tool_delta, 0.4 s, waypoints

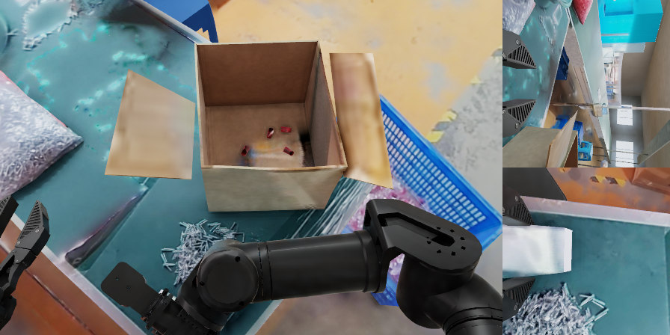R -115 844 91, -16 98 11, 56 0 83, 64. L -328 625 224, 17 15 97, 98 -2 -17, 40. Camera 863, 1 90 43, 100 -2 0

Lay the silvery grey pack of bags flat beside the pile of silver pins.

R499502507499500500481 L500500500500500500501
